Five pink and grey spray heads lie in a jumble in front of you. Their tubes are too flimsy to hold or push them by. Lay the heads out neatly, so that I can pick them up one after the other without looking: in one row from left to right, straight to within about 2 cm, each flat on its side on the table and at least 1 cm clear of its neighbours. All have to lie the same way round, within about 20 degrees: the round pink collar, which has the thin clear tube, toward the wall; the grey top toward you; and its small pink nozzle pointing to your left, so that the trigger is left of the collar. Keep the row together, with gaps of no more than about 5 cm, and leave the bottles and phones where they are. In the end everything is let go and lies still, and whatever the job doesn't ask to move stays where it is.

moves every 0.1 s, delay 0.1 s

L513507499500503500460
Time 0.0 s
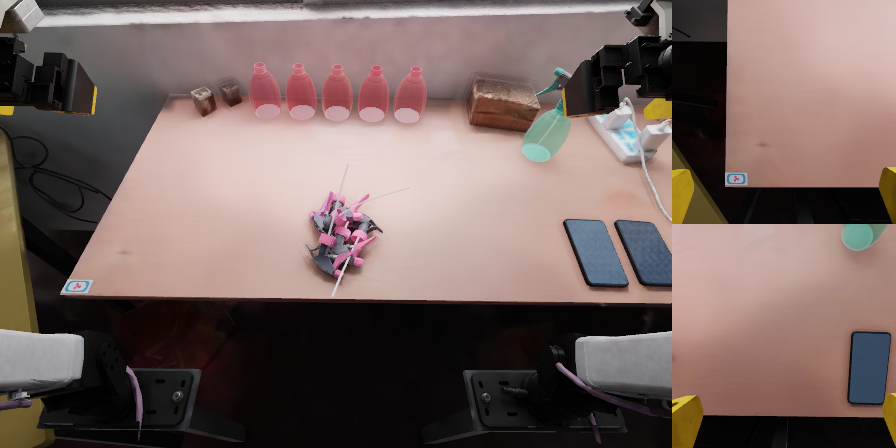C554 R585564342497587548600503501095 L408563343502588548600499498094

L526515497499505499460
L537520496499507499470
L526510497502503499491
L524507499504502500495
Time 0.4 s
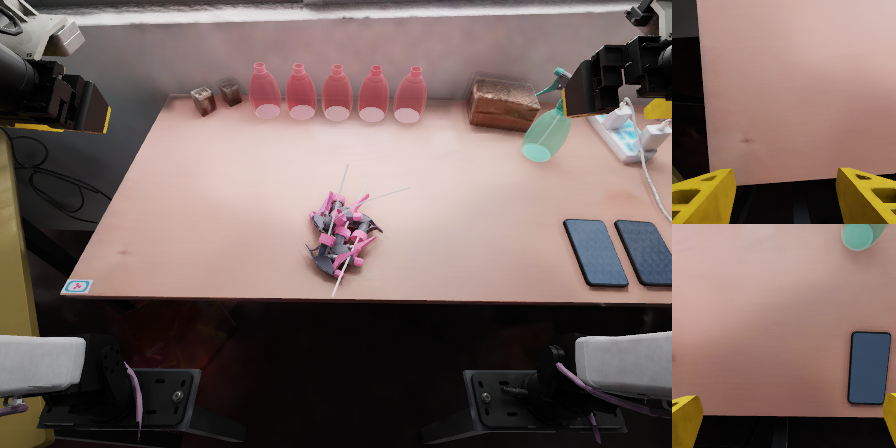C554 R585564342497587548600503501095 L417569341506590543599498489049

L526509500504502499500
L534515499502504499500
L525510501502502499500
L524510502503501499500
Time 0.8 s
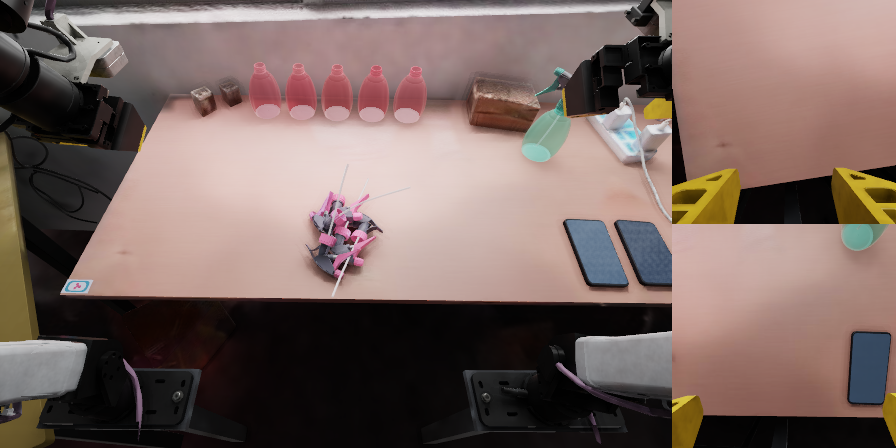C554 R585564342497587548600503501095 L429575339510591541598498481046

L527511501503502499500
L534516499503504498500
L525509500503502498500
L524509502503501498500
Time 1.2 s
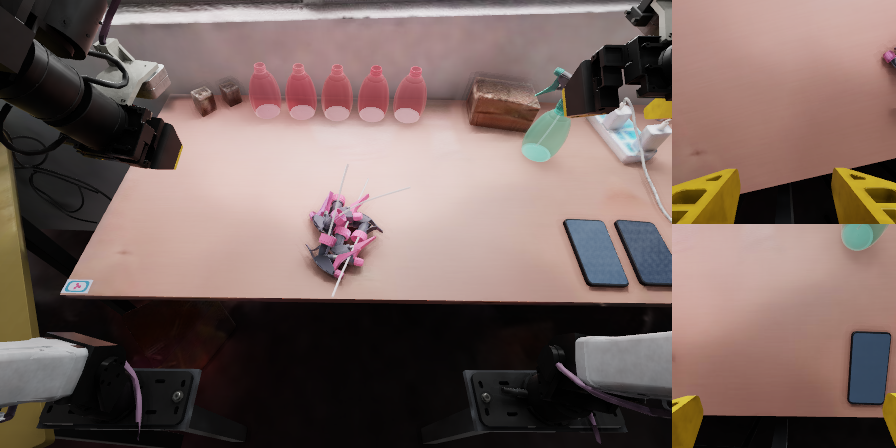C554 R585564342497587548600503501095 L439581338513591539597497474046

L528509502504501498500
L535516500502503498500
L526511501502502498500
L525511503502501498500
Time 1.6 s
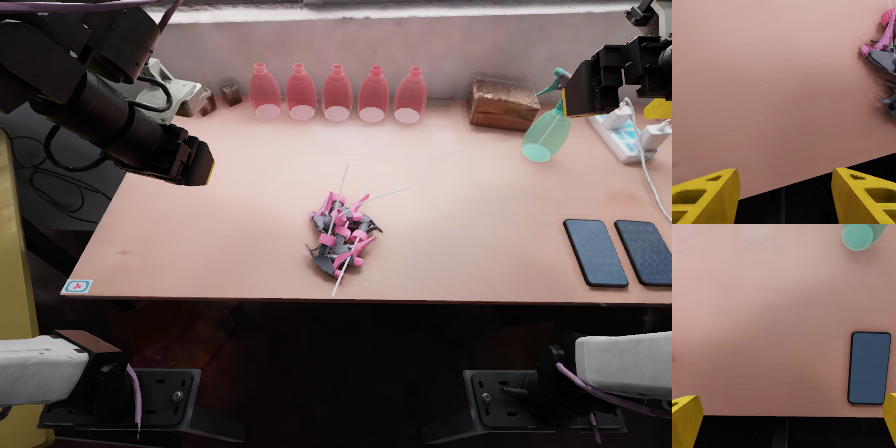C554 R585564342497587548600503501095 L448586336517591538595496468046

L529515503502502498500
L536521501501504499500
L527515502
L527513504501501498500
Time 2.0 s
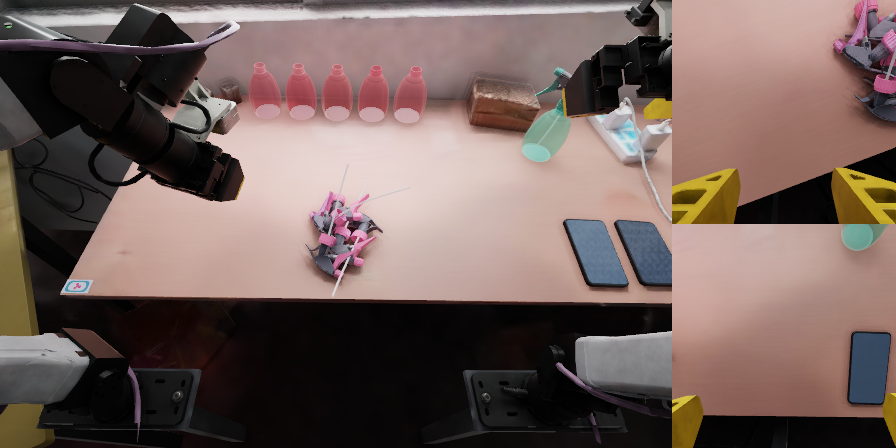C554 R585564342497587548600503501095 L458592335519591536592495462046

L530514504502502498500
L537520501501504498500
L528516501501503499500
L527515503501502498500
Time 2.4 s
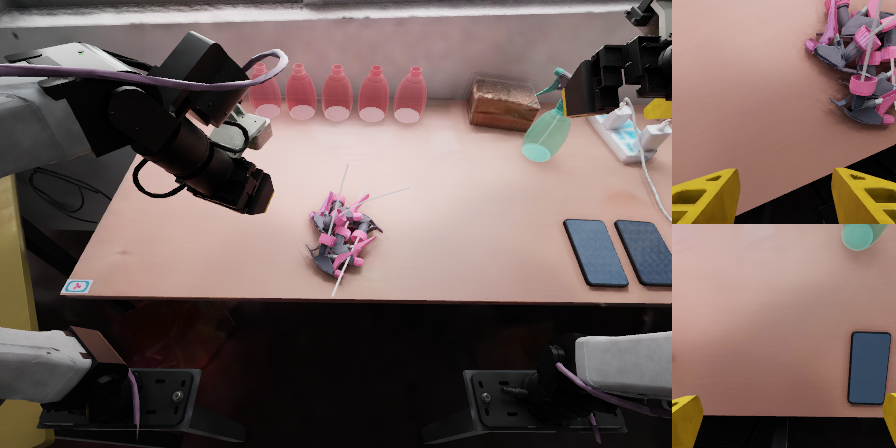C554 R585564342497587548600503501095 L466596334522591535590495457046

L530514503501503498500
L536518501501504498500
L529516501500503498500
L524513502501502498500
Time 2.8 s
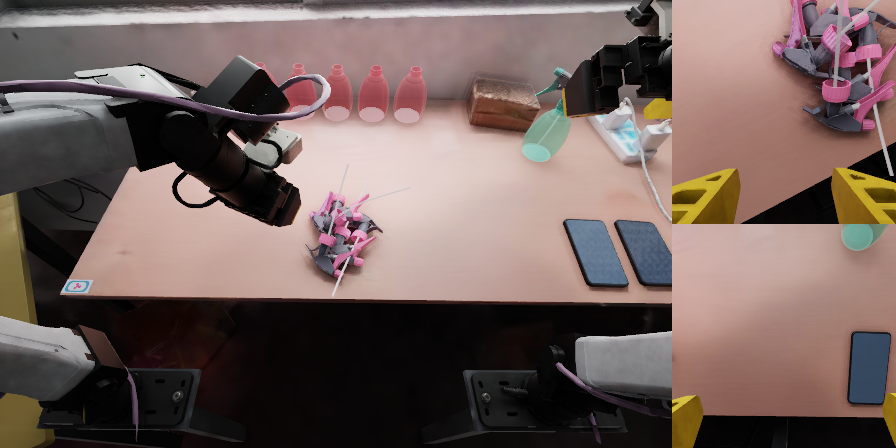C554 R585564342497587548600503501095 L477603333525591532587493451046

L521510503501501498500
L521510501501502498500
L518510500
L515507501501501499500
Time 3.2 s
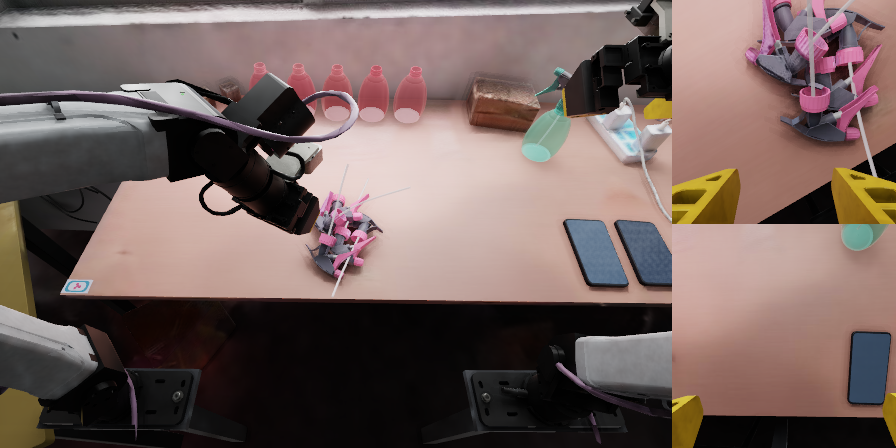C554 R585564342497587548600503501095 L482605333527591532586493449046

L512506501
L510506501500500500500
L510505502500500499500
L510504502
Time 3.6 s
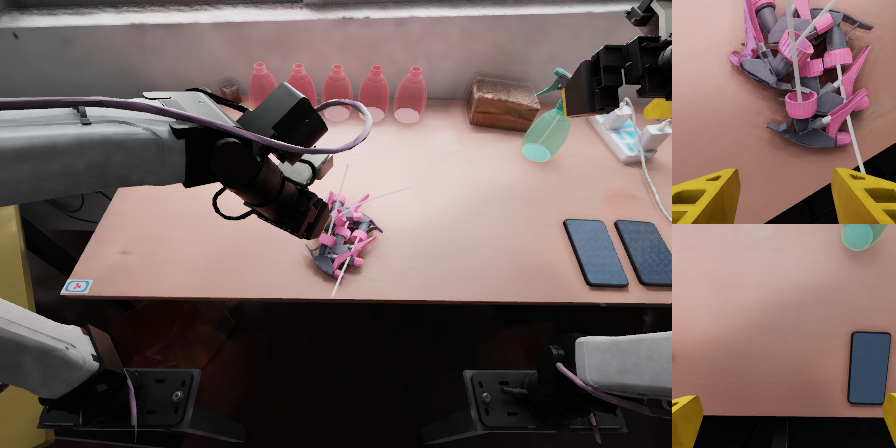C554 R585564342497587548600503501095 L485608333527591531585492448046

L511503502501501499500
L509502501
L507501502
L505499502
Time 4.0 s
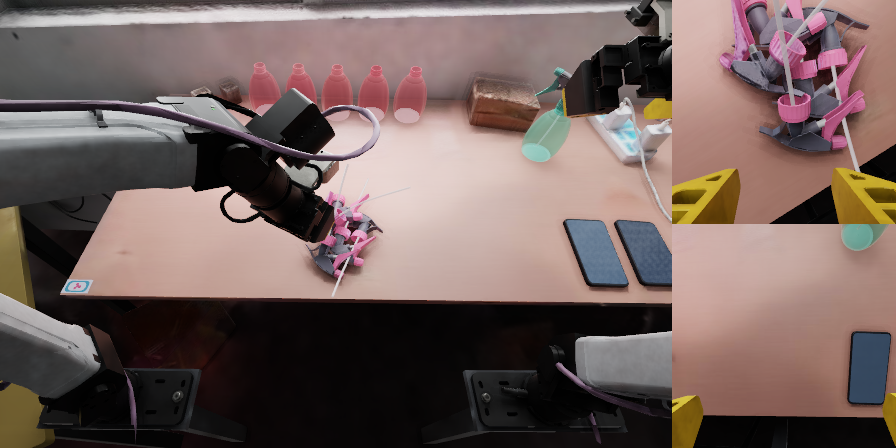C554 R585564342497587548600503501095 L487609333528591530584492447046

L504499502
L503499502
L503499502
L503499502
L503498502
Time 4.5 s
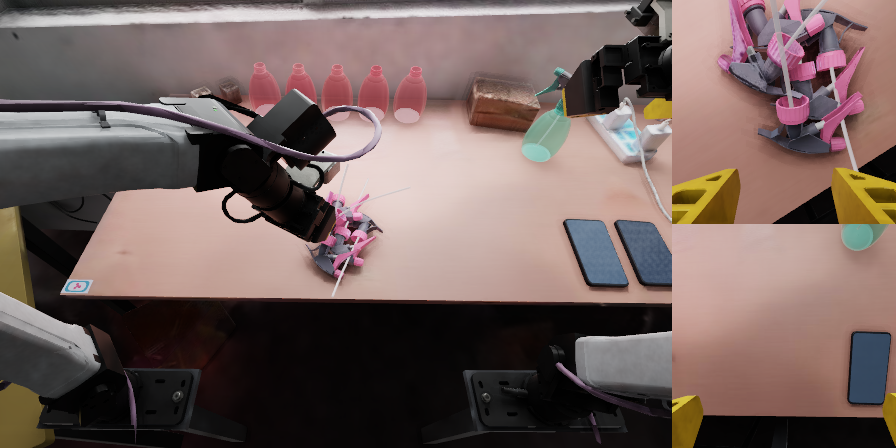C554 R585564342497587548600503501095 L488609333528591530584492446046

L502498502
L501497502
L501497502
L501498501
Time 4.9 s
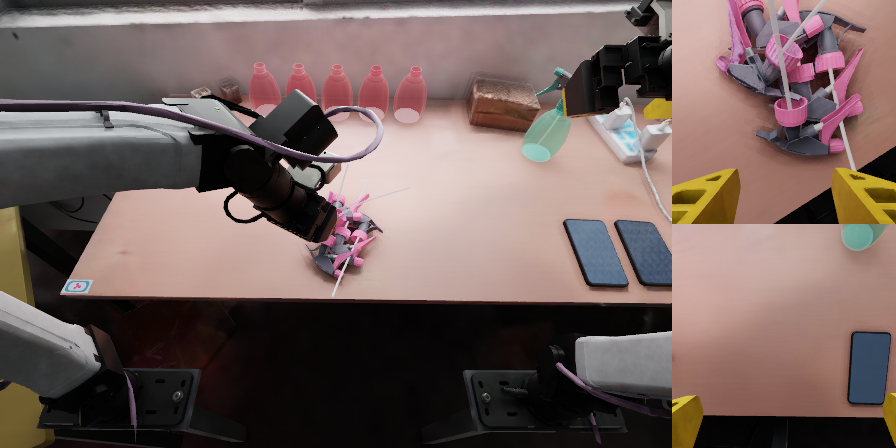C554 R585564342497587548600503501095 L488609333528591531584492447046

hold
hold
hold
L504504508501507501500
L509508516503515501500
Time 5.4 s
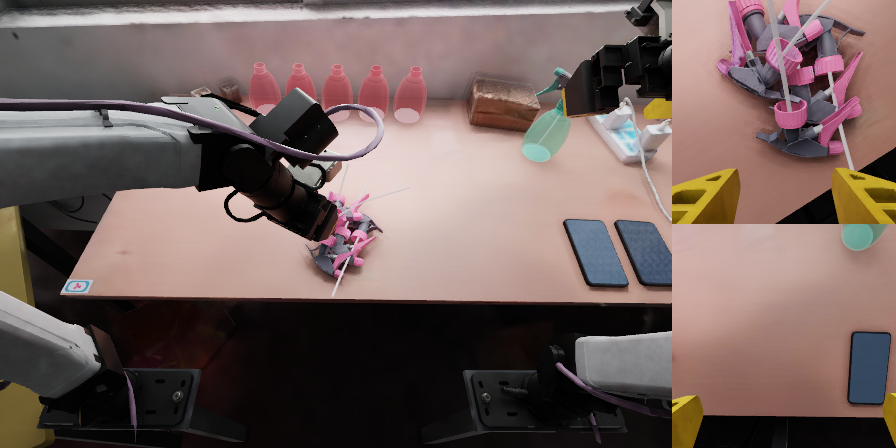C554 R585564342497587548600503501095 L489609333528591531584492446046

L513511522504521502500
L514512525505525502500
L516511524505527502500
L518511523505529501500
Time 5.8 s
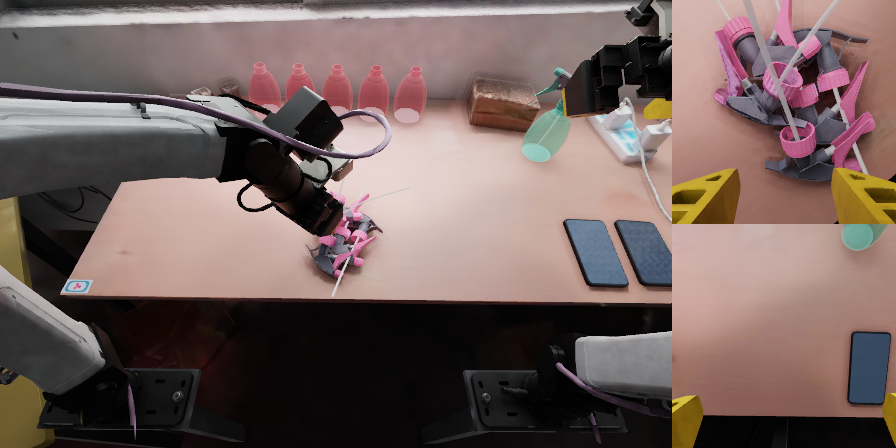C554 R585564342497587548600503501095 L492613340530591529575497434046

L518514521505530501500
L517517518505530501500
L516520513504526500500
L515519509503520499500
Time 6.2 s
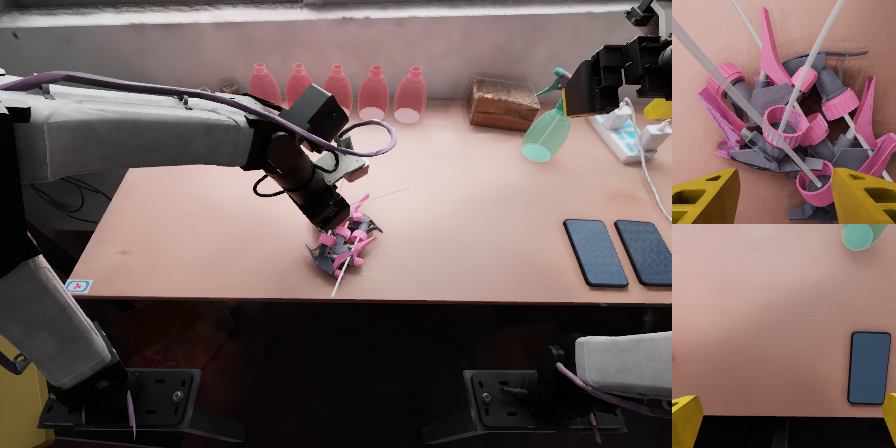C554 R585564342497587548600503501095 L496618347534591525556502417046

L513516507503516499500
L510509505502511498500
L509507505501508498500
L507507504500505497500
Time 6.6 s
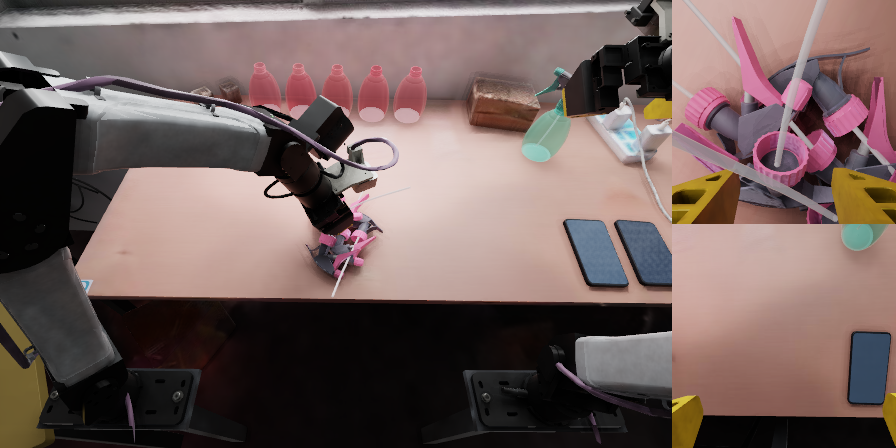C554 R585564342497587548600503501095 L499624348536590522544504410046

L507508504500504498500
L505510502499503498500
L504508501499502498500
L504508501499502498500
